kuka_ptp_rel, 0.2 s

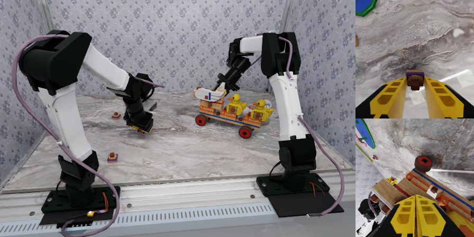R joints 5 129 115 -86 -40 17, 393 -159 124, -18 63 -76, -32 -77 -56, 0. L joints -31 89 47 -24 -8 -1, 301 155 43, 42 -8 -90, -44 -89 -13, 30. Camera -441 78 510, 86 -8 -50, -9 -100 0

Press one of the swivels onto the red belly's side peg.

L: PTP_REL {A1 -6.73, A2 3.60, A3 -2.26, A4 18.25, A5 -3.55, A6 0.57}
L: GRIP(0.0)
